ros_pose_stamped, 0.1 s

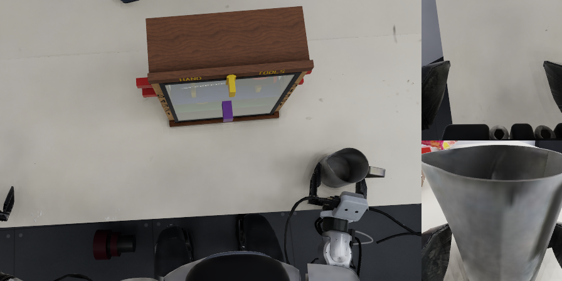R 186 -252 48, 95 -26 -15, -26 -97 0, 82. L 211 481 68, 80 3 -59, -27 -87 -41, 84. Camera 138 26 831, 17 -1 -99, -8 -100 0
right_pose: {position: {x: 0.1861, y: -0.2523, z: 0.0476}, orientation: {x: 0.754, y: -0.098, z: 0.644, w: 0.086}}
right_gripper: {position: 0.0823}
left_pose: {position: {x: 0.2106, y: 0.4814, z: 0.0684}, orientation: {x: -0.865, y: 0.219, z: -0.433, w: 0.126}}
left_gripper: {position: 0.0836}

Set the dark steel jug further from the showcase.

right_pose: {position: {x: 0.1862, y: -0.2525, z: 0.0522}, orientation: {x: 0.750, y: -0.098, z: 0.648, w: 0.085}}
right_gripper: {position: 0.0412}
